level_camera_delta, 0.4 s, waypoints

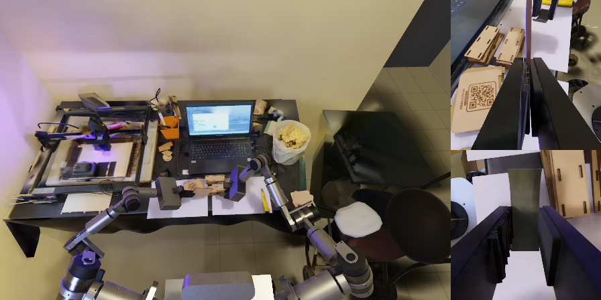R 21 1185 543, -36 93 -2, 5 4 100, 21. L -154 1143 524, 77 59 25, 31 1 -95, 2. Camera 1263, 1 83 56, 100 -1 0

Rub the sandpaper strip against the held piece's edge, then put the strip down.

R503520487500508490496 L503498499500500499498
